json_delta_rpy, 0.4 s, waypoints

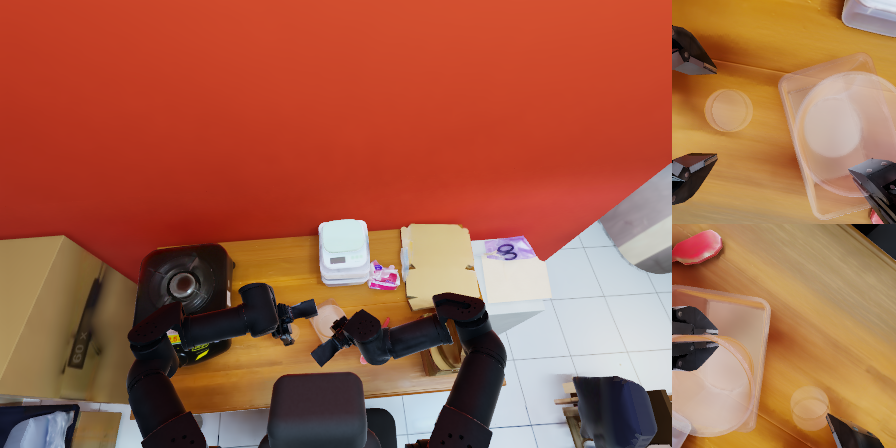R 331 -48 85, 16 16 -97, 75 62 22, 6. L 350 125 84, 3 -12 -99, -97 -25 0, 76. Camera 77 -41 1329, 47 0 -88, -3 -100 -1

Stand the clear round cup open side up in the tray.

{"right": {"position": {"x": -2.3, "y": 0.7, "z": -17.3}, "rotation": {"roll": 0.2, "pitch": 0.3, "yaw": 0.2}, "grip": 0.03}, "left": {"position": {"x": 0.1, "y": 0.9, "z": -0.6}, "rotation": {"roll": 0.0, "pitch": 0.0, "yaw": -0.1}, "grip": 0.70}}
